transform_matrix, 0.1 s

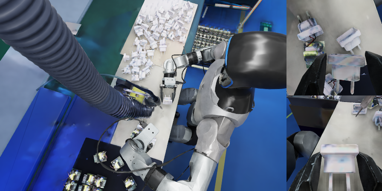R 145 0 42, -23 91 -34, 97 23 -5, 43. L 190 209 77, -22 -30 -93, -90 43 7, 46. Camera 194 236 758, 10 -30 -95, -95 -30 0
right matrix: -0.032 0.972 -0.234 0.145 0.347 0.230 0.909 0.000 0.937 -0.052 -0.345 0.042; gripper: 0.043
left matrix: -0.383 -0.898 -0.216 0.190 -0.848 0.435 -0.303 0.209 0.366 0.067 -0.928 0.077; gripper: 0.046

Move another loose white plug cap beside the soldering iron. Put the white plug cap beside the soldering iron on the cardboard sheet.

right matrix: -0.012 0.985 -0.170 0.159 0.378 0.162 0.912 -0.030 0.926 -0.053 -0.374 0.045; gripper: 0.000
left matrix: -0.324 -0.930 -0.176 0.184 -0.850 0.367 -0.378 0.193 0.416 0.027 -0.909 0.075; gripper: 0.000
